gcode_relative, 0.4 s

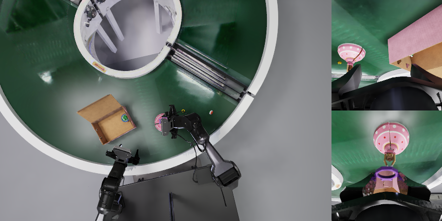R 369 -82 135, 13 49 -86, -98 19 -4, 42. L 280 128 156, 58 -29 -76, 50 87 4, 80. Camera 380 -85 1189, 4 -2 -100, -26 -97 1

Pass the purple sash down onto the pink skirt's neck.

T1 G91 G1 X0.3 Y0.4 Z-9.6 A0.1 B0.2 C0.0 S38.2
T2 G91 G1 X0.0 Y0.0 Z0.0 A0.0 B0.0 C0.0 S79.5
